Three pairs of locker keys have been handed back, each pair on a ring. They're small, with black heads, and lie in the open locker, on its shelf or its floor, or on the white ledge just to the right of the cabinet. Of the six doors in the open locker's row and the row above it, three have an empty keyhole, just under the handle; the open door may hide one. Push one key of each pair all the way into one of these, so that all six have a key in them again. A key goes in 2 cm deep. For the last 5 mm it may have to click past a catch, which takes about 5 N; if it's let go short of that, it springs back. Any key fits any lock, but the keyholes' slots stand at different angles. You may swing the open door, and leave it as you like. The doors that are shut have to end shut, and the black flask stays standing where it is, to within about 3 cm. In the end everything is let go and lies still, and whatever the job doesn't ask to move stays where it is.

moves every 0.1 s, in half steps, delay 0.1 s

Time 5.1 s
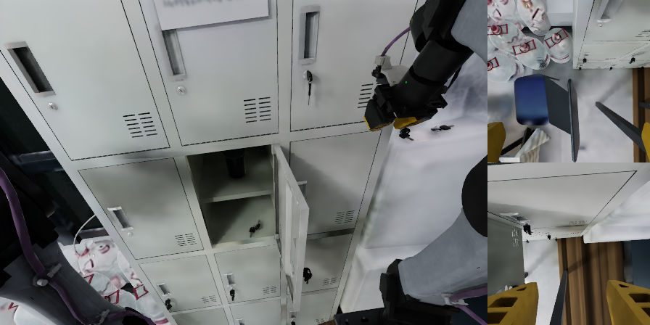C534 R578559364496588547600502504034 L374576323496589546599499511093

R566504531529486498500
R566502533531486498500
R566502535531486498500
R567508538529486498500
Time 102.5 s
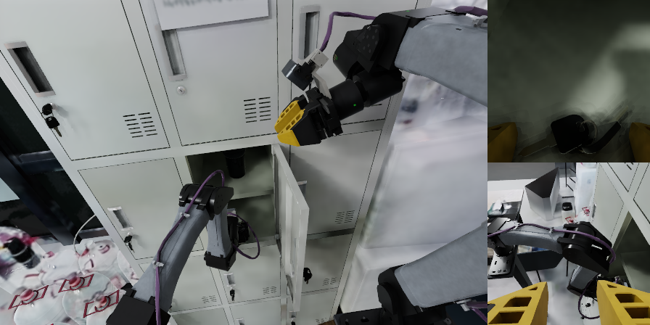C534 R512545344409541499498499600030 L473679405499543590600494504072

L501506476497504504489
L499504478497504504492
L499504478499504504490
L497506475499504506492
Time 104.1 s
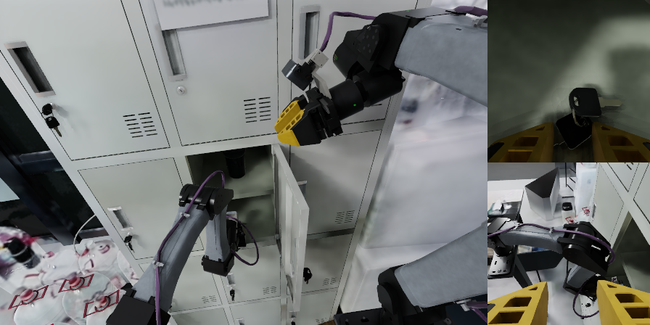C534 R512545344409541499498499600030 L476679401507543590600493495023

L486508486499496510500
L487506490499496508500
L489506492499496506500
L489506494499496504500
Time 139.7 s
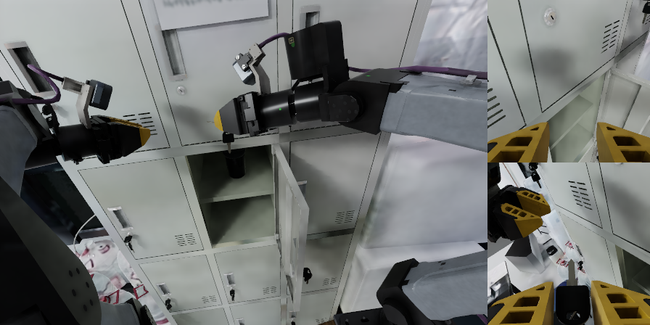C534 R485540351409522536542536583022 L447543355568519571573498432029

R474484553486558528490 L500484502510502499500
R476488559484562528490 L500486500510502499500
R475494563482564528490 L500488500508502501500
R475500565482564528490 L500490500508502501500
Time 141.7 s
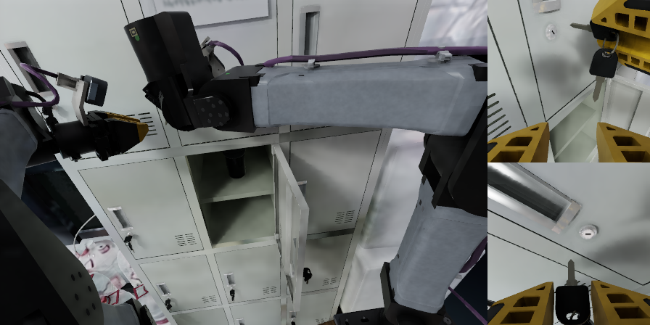C534 R463528366463512592555583512022 L447540355568515571572501431029

R501534538495516491490
R501532535497516492490
R504534531497514490490
R502534527497514490490
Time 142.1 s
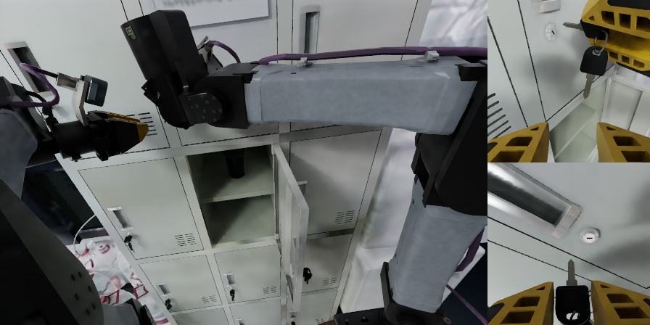C534 R463528367464512592555583510022 L447540355568515571572501431029

R502534527497514490490
R502532527497514492490
R502532527497514492490
R503530523497512492490
R502520512499508494490
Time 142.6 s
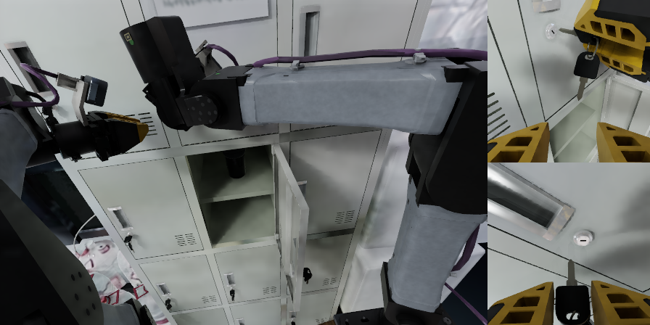C534 R463532370468515594558581507022 L447540355569515571572501431029

R503504505
R504494501
R502494500
hold
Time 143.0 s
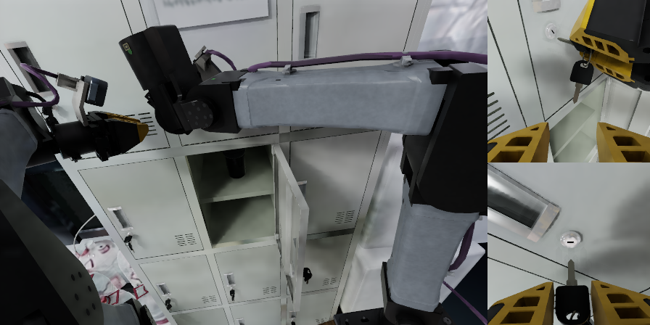C534 R463532371471515594559581505022 L447540355569515571572501431029

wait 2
R504496503499498504490
R509494505499498506490
R511492508499498510490
R507492507499496510490
R503492505499494508490
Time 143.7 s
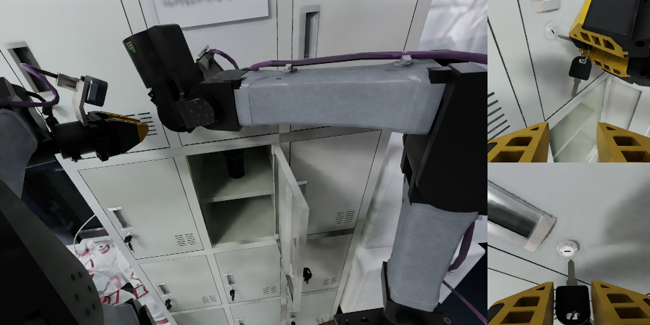C534 R465532373473515595558581504022 L447540355569515571572501431029

R500492502501492506490
R496492501501492506490
R494492499501492506490
R494492497501492506490
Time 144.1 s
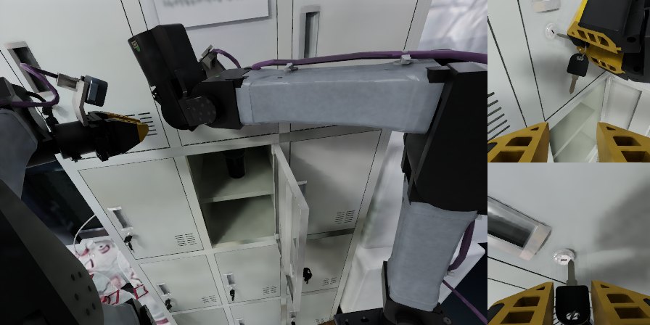C534 R466532374473515595558582503022 L447540355569515571572501431029

R495492495501492506490
R493490495501492506490
R495490495501492506490
R495490495501494506490
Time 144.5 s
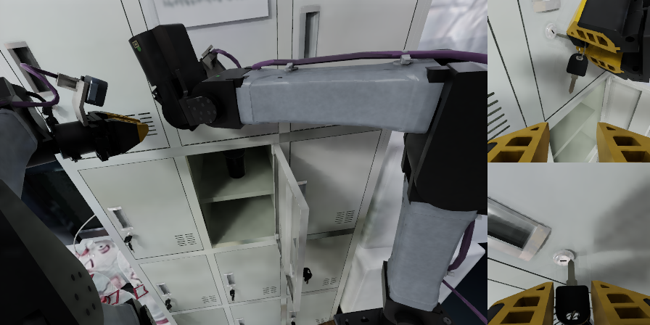C534 R465533374472515595558582503022 L447540355569515571572501431029

R497490495501494506490
R499490496501496504490
R501492496
R503494496
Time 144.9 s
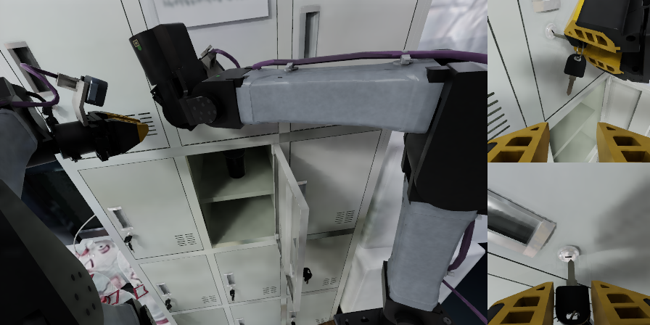C534 R464532374470515594556583505022 L447540355569515571572501431029

R505496497
R505498497
R504498499
hold
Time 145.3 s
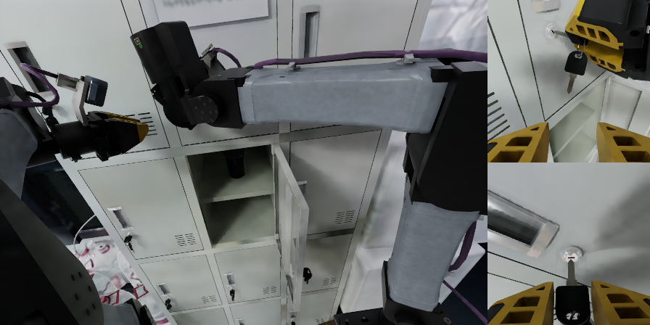C534 R465531374469514594555583505022 L447540355569515571572501431029

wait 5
R500504502500502498490
R499504504
R499504508
R498504516
R497504524
R498506532500504498490
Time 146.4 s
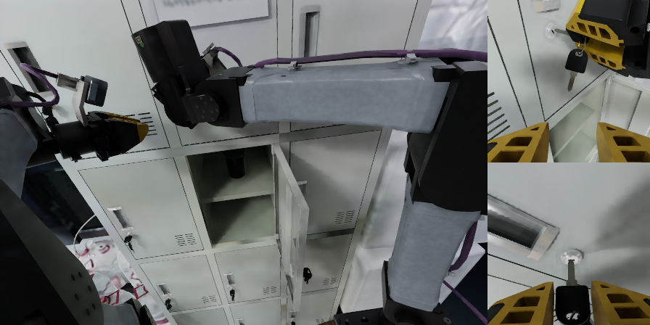C534 R465531374470514594555583505022 L447540355569515571572501431029

R499506536
R501506538501504496490
R502508543501506496490
R507508549501510496490
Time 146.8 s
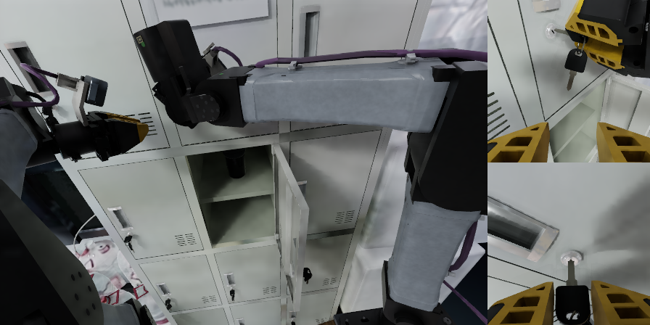C534 R465531374469514594556583506022 L447541355568515571572501431029

R511510554500512498490
R512510558502512498490
R516510561502514498490
R516510561502514498490
R516510561500514498490
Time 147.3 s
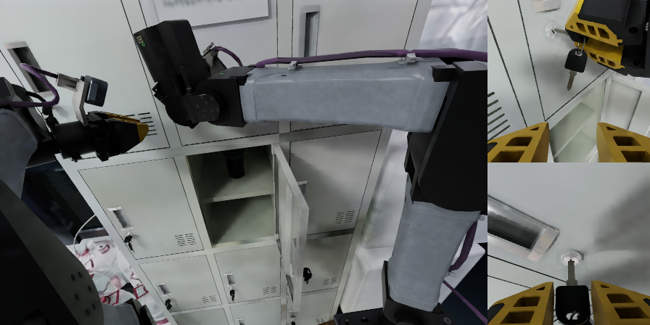C534 R465531374469514594556583506022 L447541355568516571572501431029

R516510561500514498490
R514510560500514498490
R514510560502514498490
R514510560502514498490
R514510560502514498490
R514510560502514498490
R516512561502514500490
R516510561502514500490
R514510560502514500490
R514512560502514500490
R514510560502514500490
R500500500500500500490
hold
R501502504
R501502504
R502502502
R502502500
R500504500
R498506502
R498506502
R498506502
R498506502
R498504502
R498504502
R498504502
R498504502
R498504502
R498504502
R498504502
R498504502
R498504502
R498504502
R498504500
R498506498
R498506500
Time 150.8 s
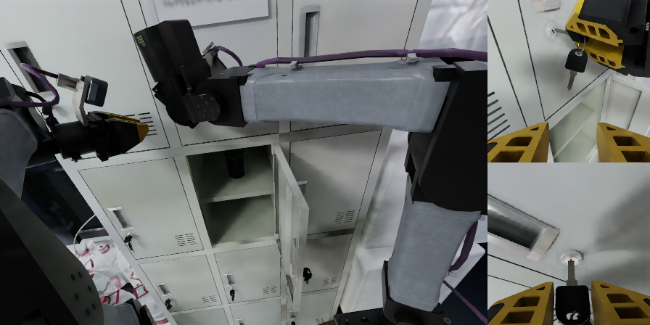C534 R465531374469514594556583506022 L447541355568516571572501431029

R498506502
R498506502
R498506502
R498506502
R500506502
R500506502
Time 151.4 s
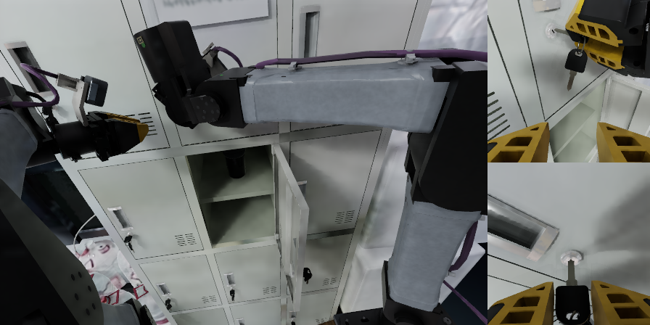C534 R465531374469514594556583506022 L447541355568516571572501431029

R498506502
R498506500
R498506500
R498506500
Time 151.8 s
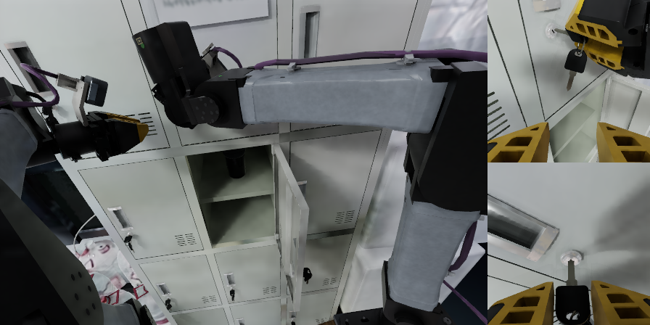C534 R465531374470514594556583506022 L447541355568516571572501431029

R498506500
R498506500
R498506500
R498506500
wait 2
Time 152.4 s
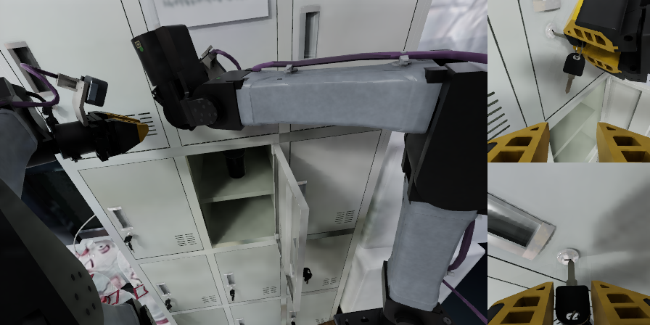C534 R465532374470514594556582505022 L447541355568516571572501431029

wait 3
R500496500
R499494504
R499494506
R499492508
R498492512
R498492514
R498492514
R498492514
R498492514
R496492514
R497496510
R499498504
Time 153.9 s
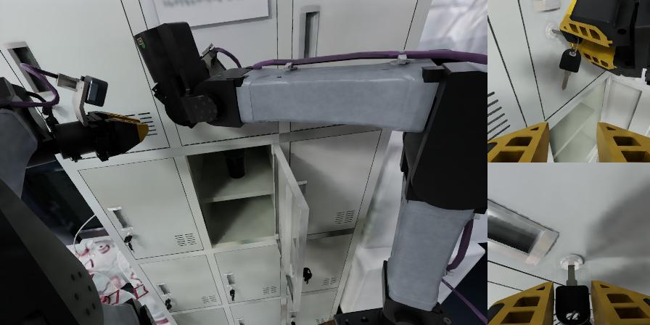C534 R464532377470514594555583506022 L447541355568516571572501431029

hold
R501498496
hold
hold
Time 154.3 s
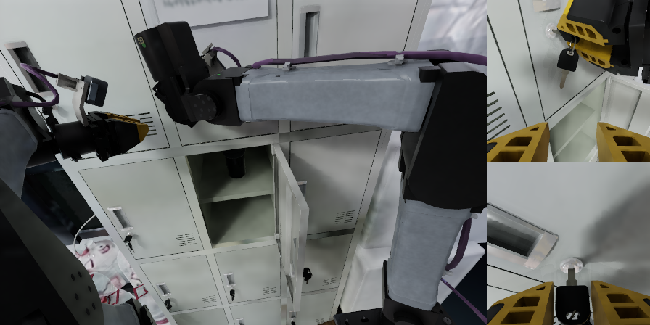C534 R464531377469514594556583505022 L447541355568516571572501431029

hold
R503500508500502498490
R506500517501504496490
R505500519501506496490
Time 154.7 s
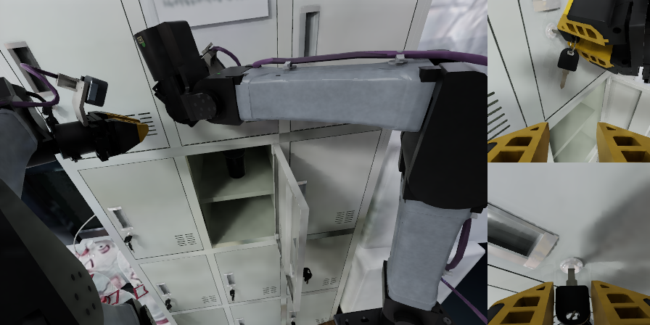C534 R464531377470515594557582505022 L447541355568516571572501431029

R509502521500508498490
R513504520500508498490
R517504525502510500490
R518506529502512500490
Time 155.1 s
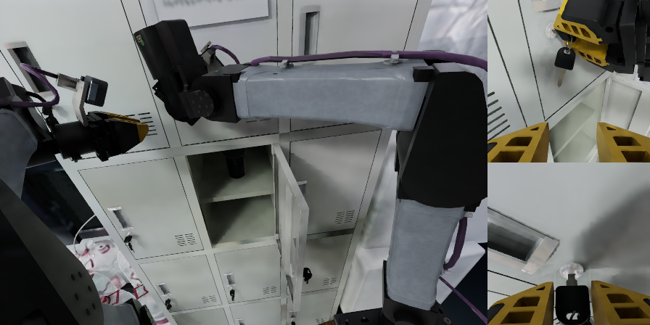C534 R464531378470515594558582505022 L447541355568516571572501431029

R522506533502514500490
R522506531502512500490
R522506529502512500490
R522506527502512500490
R523506523502514498490
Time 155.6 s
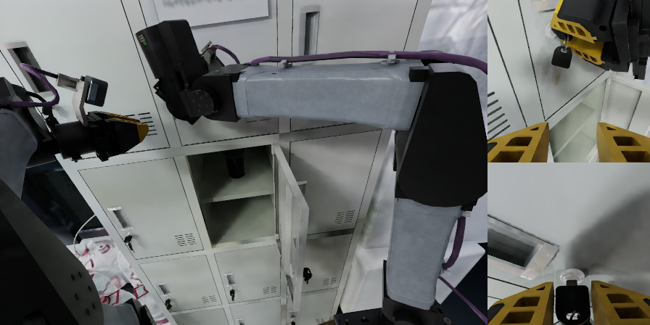C534 R464531379470515594557582505022 L447541355568516571572501431029

R521506523502514498490
R523506523502514498490
R521506521502514500490
R521506521502514500490
R519506521502512500490
R520506519502512500490
R520506519502512500490
R520506519502512500490
R520506519502512500490
R520506519502512500490
R520506519502512500490
R520506519502512500490
R520506519502512500490
R511502510500506500490
R500498498500498500490
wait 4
R502498500500500500516
R502498500500500500516
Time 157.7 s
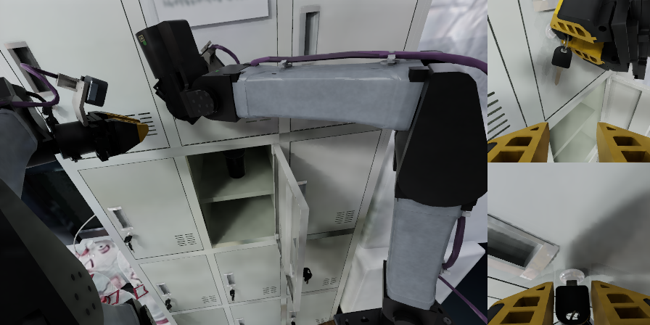C534 R464531379470515594558581505023 L447541355568516571572501431029

R502498500500500500513
R488494486500492502500
R488494486500492502500
R490492486500494502500
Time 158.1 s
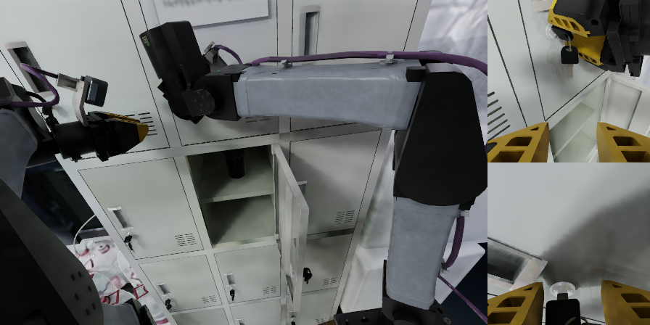C534 R466532381473516595559581503036 L447541355568516571572501431029

R494490469500494502500
R499488451500494502500
R509486433
R518484416500494502500
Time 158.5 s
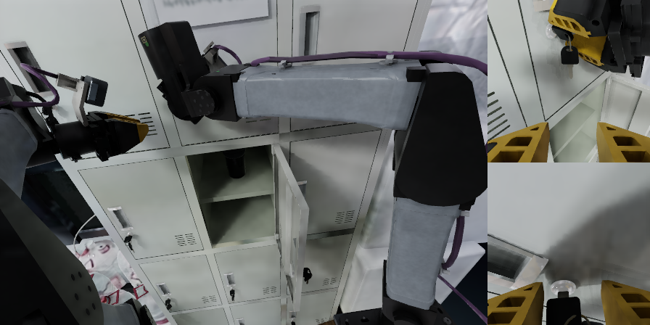C534 R465533379473516595560580504036 L447541355568516571572501431029

R526476415499496504500
R529472437501498508500
R529472450499500508500
R526480455
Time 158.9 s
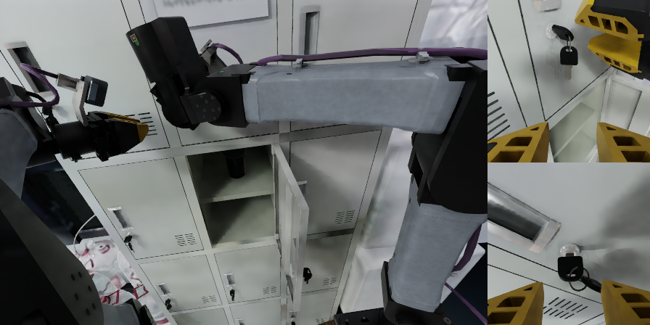C534 R467530370472515595559581505036 L447541355568516571572501431029

R520484454
R520482454
R522480459
R522478461
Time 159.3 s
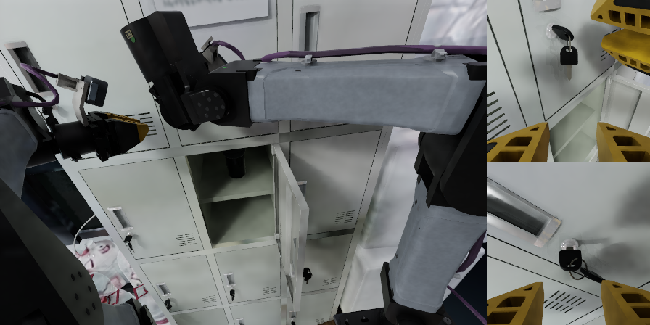C534 R468529366472515595560580505036 L447541355568516571572501431029

R521478463
R519478462
R519478464499498506500
R518478470499498506500
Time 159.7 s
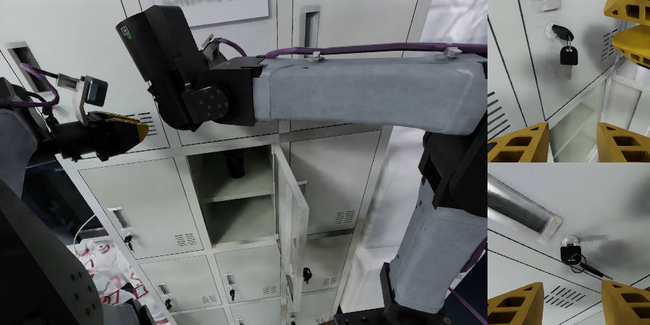C534 R469529364472516595560580504036 L447541355568516571572501431029

R518478474499498506500
R517480476499496506500
R517478478499496508500
R515478476499496508500
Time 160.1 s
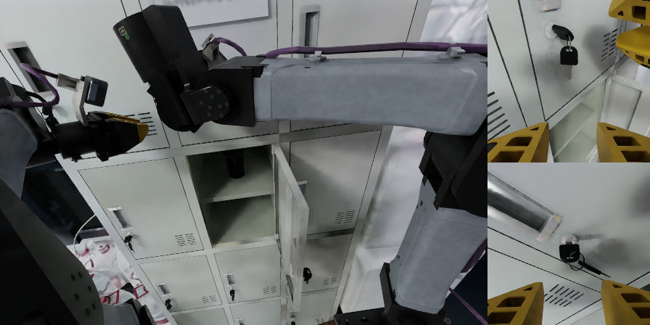C534 R469529364473516595561579504036 L447541355568516571572501431029

R515478478499496508500
R513482482499496506500
R508492489
R501504496
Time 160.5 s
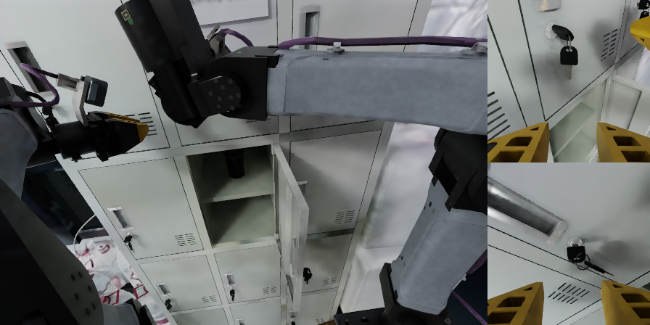C534 R472524361471514595557582505036 L447541355568516571572501431029

R494512499
R494512499
R494510499
R494510501
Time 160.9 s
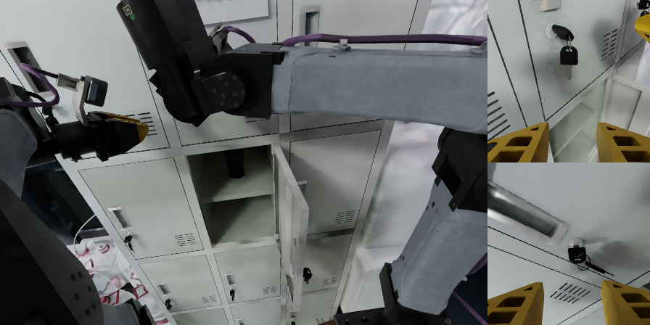C534 R472525361471515595557582505036 L447541355568516571572501431029

R494508501
R496506501
R496506501
R496504501
R496504501
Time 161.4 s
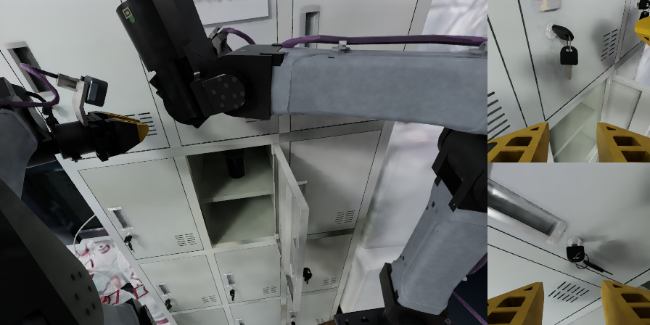C534 R472525361471515594558581505036 L447541355568516571572501431029

R496502501
R496502501
R496502501
R496502501
R496502501
R496502501
R496502501
R496502501
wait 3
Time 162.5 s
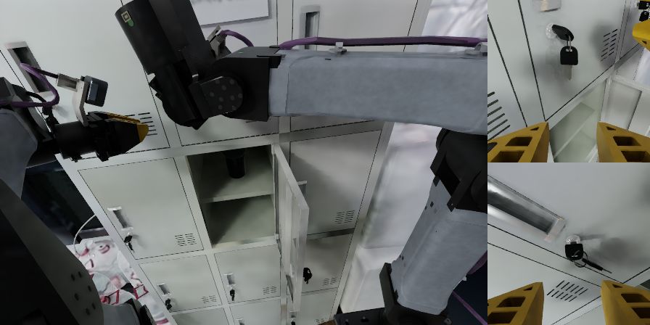C534 R471526361471516594558581505036 L447541355568516571572501431029

hold
hold
hold
hold
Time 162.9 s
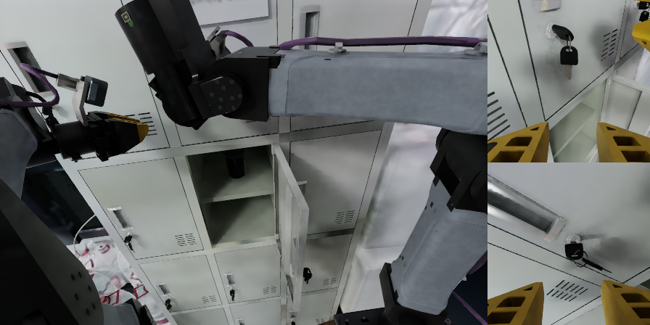C534 R471526361471516594558581505036 L447541355568516571572501431029

hold
hold
hold
hold
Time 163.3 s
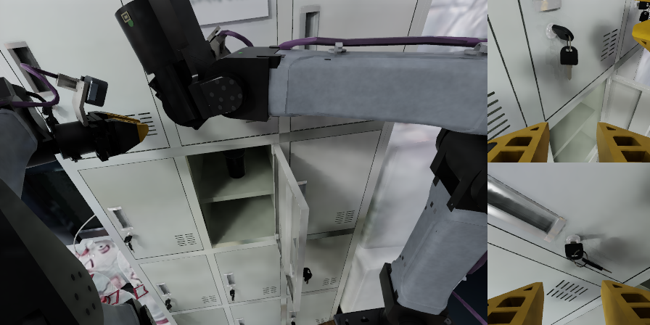C534 R471526361471516594558581505036 L447541355568516571572501431029

hold
hold
hold
hold
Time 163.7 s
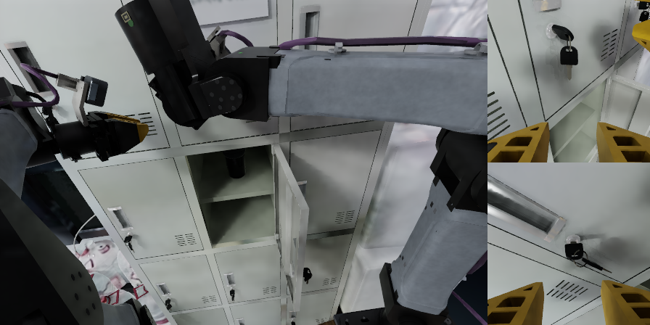C534 R471526361471516594558581505036 L447541355568516571572501431029

done
